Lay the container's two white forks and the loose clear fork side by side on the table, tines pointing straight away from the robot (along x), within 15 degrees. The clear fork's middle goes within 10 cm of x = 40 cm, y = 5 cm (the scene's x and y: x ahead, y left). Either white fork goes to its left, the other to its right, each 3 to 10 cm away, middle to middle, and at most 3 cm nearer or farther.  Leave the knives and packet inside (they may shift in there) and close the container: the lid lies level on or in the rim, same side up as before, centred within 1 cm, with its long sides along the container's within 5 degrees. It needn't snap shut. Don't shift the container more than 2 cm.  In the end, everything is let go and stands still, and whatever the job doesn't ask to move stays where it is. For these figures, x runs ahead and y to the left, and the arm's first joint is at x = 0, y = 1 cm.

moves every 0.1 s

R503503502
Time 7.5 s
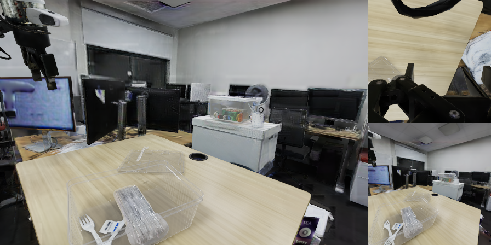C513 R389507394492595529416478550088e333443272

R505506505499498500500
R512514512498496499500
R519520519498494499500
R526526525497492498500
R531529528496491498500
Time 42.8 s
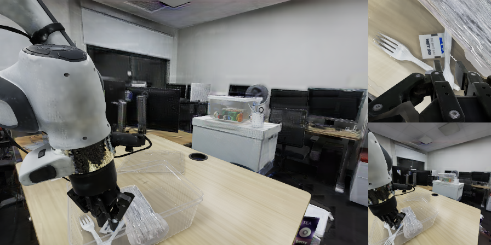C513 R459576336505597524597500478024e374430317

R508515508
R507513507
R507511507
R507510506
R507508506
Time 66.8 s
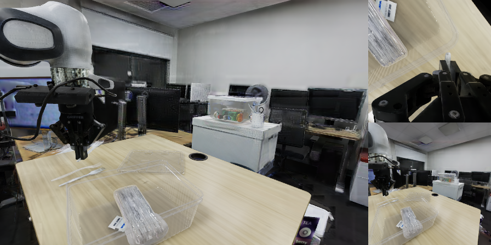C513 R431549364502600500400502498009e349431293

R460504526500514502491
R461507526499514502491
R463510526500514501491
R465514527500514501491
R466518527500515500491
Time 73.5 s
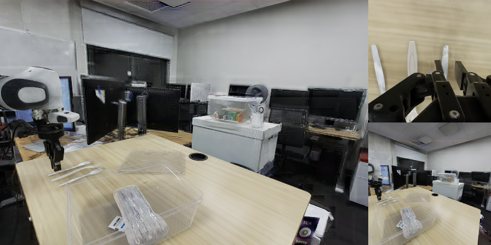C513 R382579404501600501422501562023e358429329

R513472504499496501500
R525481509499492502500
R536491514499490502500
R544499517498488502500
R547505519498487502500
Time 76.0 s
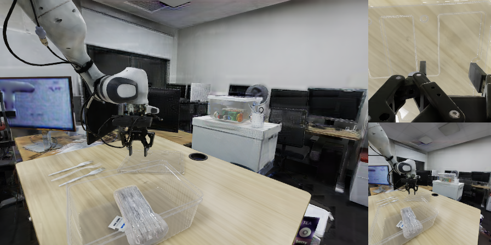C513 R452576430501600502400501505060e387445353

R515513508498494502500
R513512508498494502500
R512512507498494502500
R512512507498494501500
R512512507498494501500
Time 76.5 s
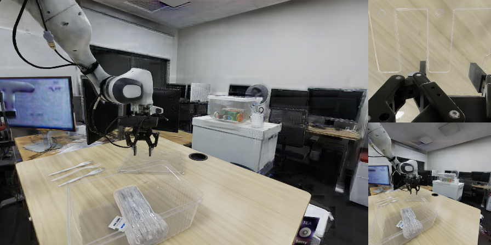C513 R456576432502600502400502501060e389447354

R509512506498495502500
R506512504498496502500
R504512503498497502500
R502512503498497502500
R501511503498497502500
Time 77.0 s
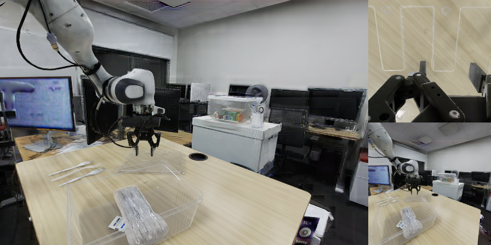C513 R457576432501600501400501499060e390448355

R501511503498497502500
R501510503499498502500
R501508503
R501504502
hold
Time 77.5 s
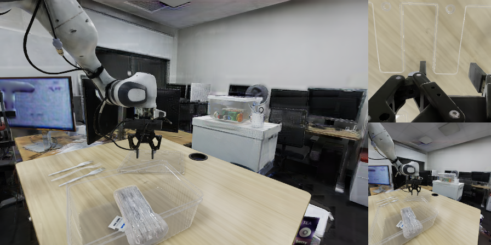C513 R458580433500600500400500497060e392451357

R499498500
R498497500
R498498499
R498498499
R498498498
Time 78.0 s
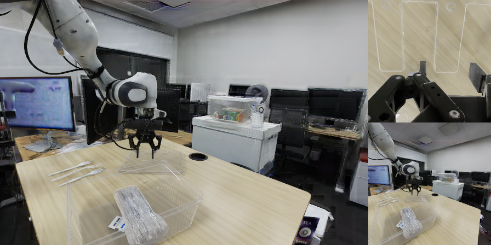C513 R458579433499600500400499497060e392451357

R499498498
R499498498
R499498498
R499498498
R499498498
R498499498
R498500498
R498500498
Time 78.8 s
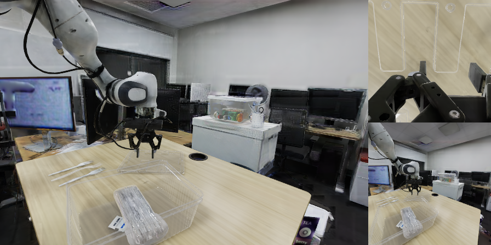C513 R458579433499600500400499497060e392451357

hold
hold
hold
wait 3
R500505501500499499500
R500508501
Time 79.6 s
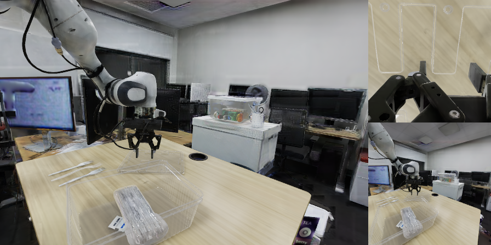C513 R457579432499600500400499497060e392450356

R500511501500498499500
R501510501
R503511502
R504513503
R505515504
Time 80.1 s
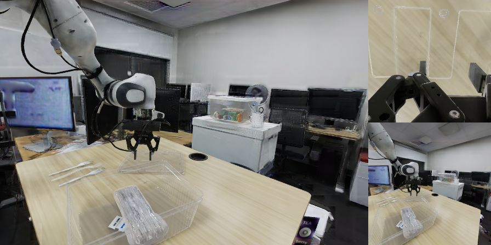C513 R456581431498600499400498496060e392450357

R506515505
R506513506
R506511506
R506509506
R507507506
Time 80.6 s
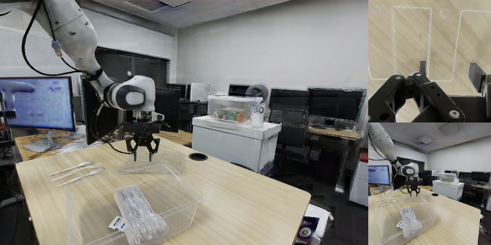C513 R456583432499600499400499496060e392451357

R506507505
R505505504
R504503503500499499460
R503500502500499499460
R503499502500499500460
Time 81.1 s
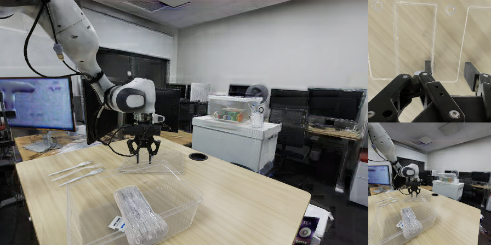C513 R457584433500600500400500495043e393452358

R501498501499499500460
R500500500499500500461
R499500499499500501465
R498500498499500501465
R498500498499500501465
R498500498
R498500498
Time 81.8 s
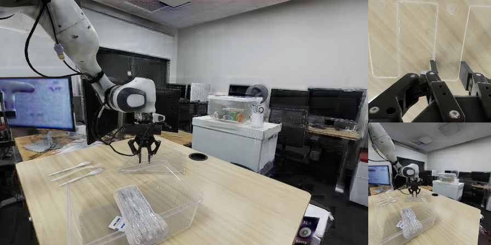C513 R458584433501600500400501495034e393452358

R498500498
hold
hold
hold
hold
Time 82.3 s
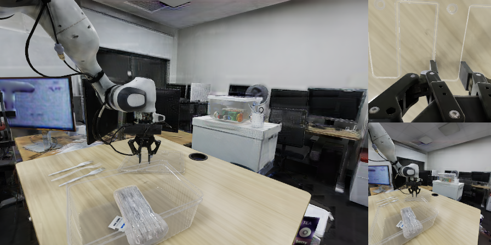C513 R457584433500600500400500494034e393452358

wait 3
R499497499
R499492499
R499480499
R499469499
R500456498
R501446498
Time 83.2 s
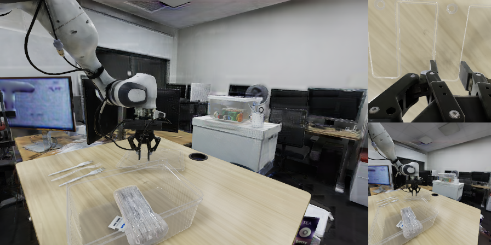C513 R457579432499600498400498494034e392450357

R501440497
R501438496
R500441494502499498490
R501445492502498498490
R501455485502496499490
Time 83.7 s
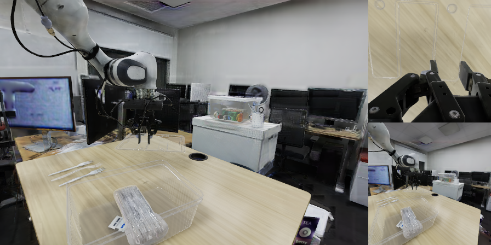C513 R457560431499600498400499494034e387444350

R502463478502495499490
R502474468502493499490
R501483460502492499490
R500489453502491499490
R499493449502491498490
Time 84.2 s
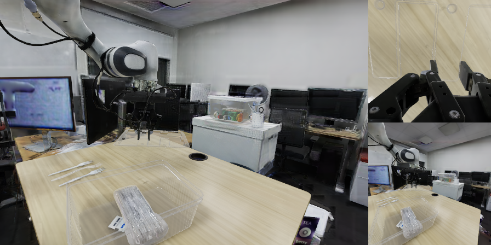C513 R459554419498600497401497486034e383439343

R499494449503490498490
R500494450504490497490
R501494451505490496490
R502494452505490496490
R502494452505490496490
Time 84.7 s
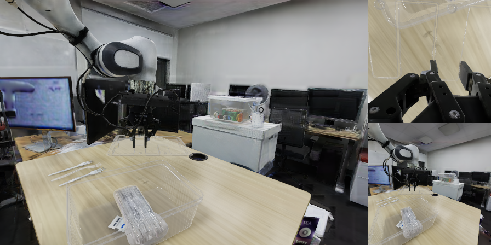C513 R460554399496600495404495474034e379435335

R502494453505490496490
R503494453505490496490
R503494453505490496490
R504494454506490495490
R504495454506490495490
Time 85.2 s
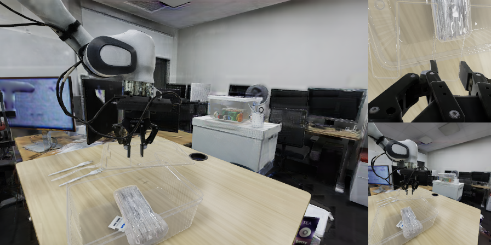C513 R461555381496600496408494462034e375432328

R504495454505490495490
R503495454505490495490
R504495454505490495490
R505495454505490495490
R505495454504490495490
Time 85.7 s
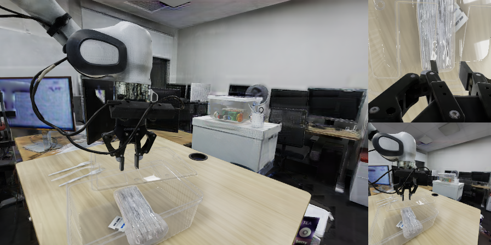C513 R462556364495600497412494453034e372430322

R505495457504490494490
R505494470504493494490
R504494475504494494490
R504494480504494494490
R505495481504494494490
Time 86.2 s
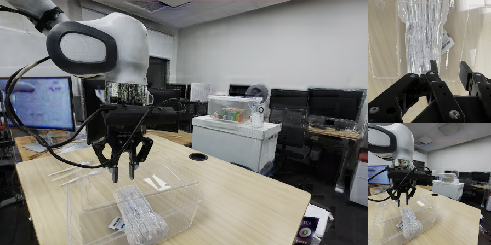C513 R462556350495600497417494444034e369429318

R505495483504495494490
R505495485504496494490
R505494488504497494490
R505494490503497494490
R505494491503497494490
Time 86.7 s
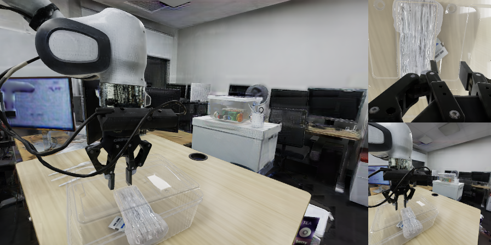C513 R463556344495600497420494441034e368429316

R505494492503497494490
R505494492504498495490
R505494494504498495490
R505494497504499494490
R505494500504499494490
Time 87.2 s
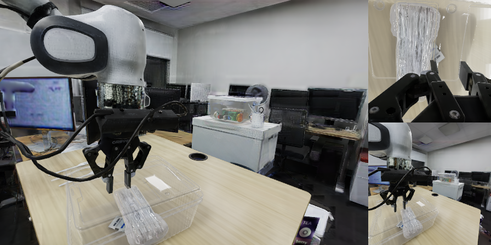C513 R463556342495600497421494439034e368429316

R504494501504499494490
R504494501504499494490
R505494501503500494490
R503495501503500496490
R501496501502500497490
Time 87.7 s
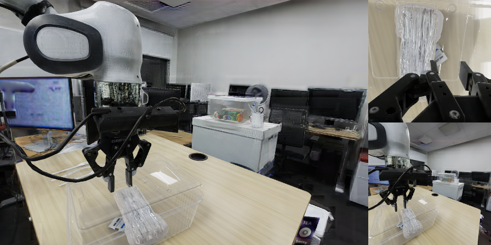C513 R464555342499600499421499439034e366429315

R501498501
hold
hold
R501501501
R501501501
R501501501
R501501501
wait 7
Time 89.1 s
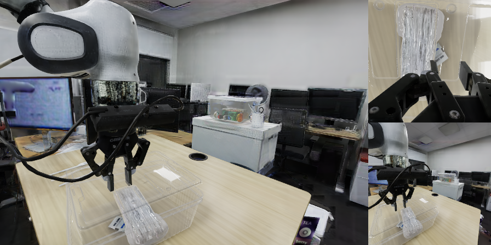C513 R464555342500600500421500439034e365428314

hold
hold
hold
hold
hold
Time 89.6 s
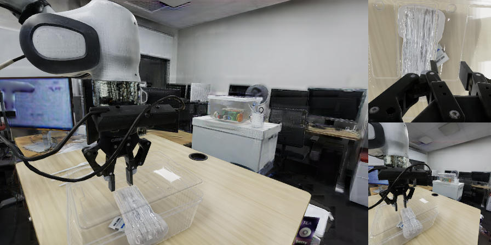C513 R464555342501600500421500439034e365428314

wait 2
R499503501
R499507501
R500510501
R500512501
R501513501
R502513501
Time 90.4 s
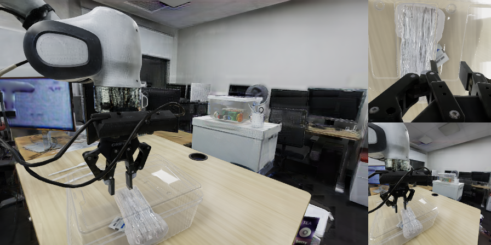C513 R464558342499600499421499439034e367429315

R502509500
R501509500
R501508500
R500506500
R500505500
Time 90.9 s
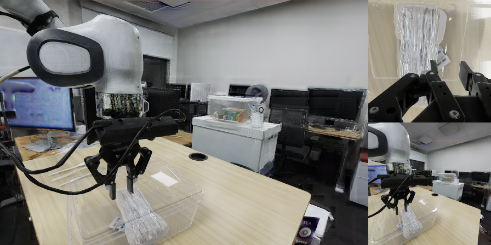C513 R464561342499600499420499439034e369429317

R500503500
R500502500
hold
hold
R499502500
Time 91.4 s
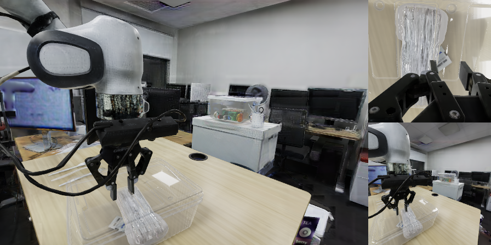C513 R465561342500600499421499439034e370429317

R498502500
R498501500
hold
hold
hold
hold
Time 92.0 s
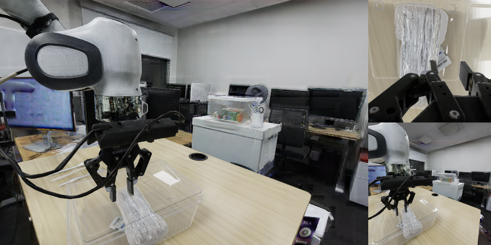C513 R464562342500600500421500439034e370429317

R499499500501500500517
R499499500501500500517
R499499500500500500517
R499499500500500500511
hold
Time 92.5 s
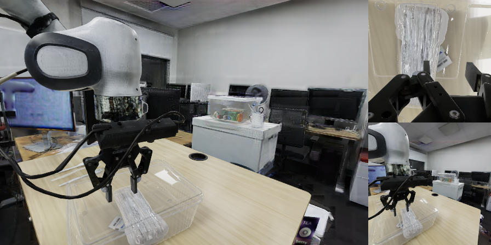C513 R464562342500600500421500439051e370429317

hold
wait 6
R500495499
R500491499
R498479499
R496469498
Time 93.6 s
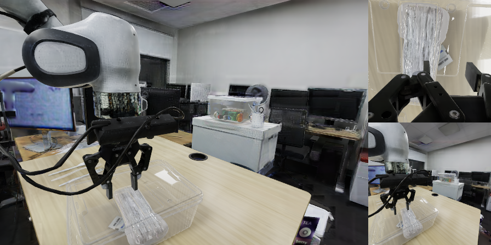C513 R464559343501600501421502439051e367429315

R491459496
R489453494
R486450493498501501536
R485450492498501501536
R484450491498502501534
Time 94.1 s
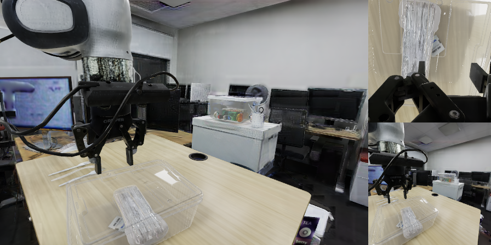C513 R460544342501600502422502437067e356428308

R483451491497502501525
R486459491497502501517
R489466492497502501508
R493478494497502501500
R497488495496502501500
